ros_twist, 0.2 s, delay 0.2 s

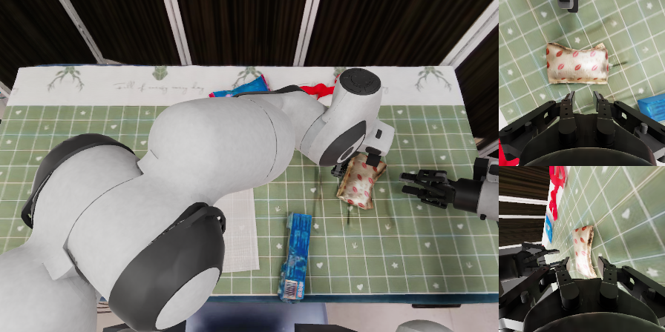R 429 -422 72, 37 75 -54, -28 -47 -84, 51. L 472 -253 79, -7 -17 -98, -92 39 0, 34. Camera 151 -15 851, 37 0 -93, 3 -100 1

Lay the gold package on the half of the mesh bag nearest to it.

right_twist: {linear: {x: 0.002, y: -0.005, z: -0.007}, angular: {x: 0.02, y: -0.03, z: 0.03}}
right_gripper: {position: 0.051}
left_twist: {linear: {x: 0.007, y: -0.025, z: -0.013}, angular: {x: -0.02, y: -0.01, z: -0.03}}
left_gripper: {position: 0.034}
